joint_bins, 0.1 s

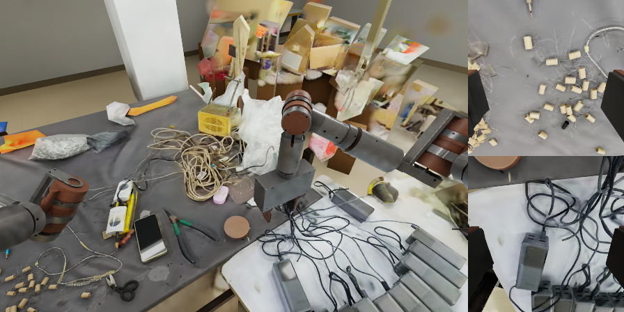R joints -19 77 32 -85 67 113 48, 520 -125 178, -1 0 -100, 44 -90 0, 72. L joints -144 -85 28 -107 57 126 58, 444 675 147, 0 0 -100, 36 -93 0, 71. Torso joints 503. Base. Camera 152 0 691, 76 -1 -65, -2 -100 -1

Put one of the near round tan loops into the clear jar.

128 128 128 128 128 128 128 255 128 128 128 128 128 128 128 255 128 125 126 127
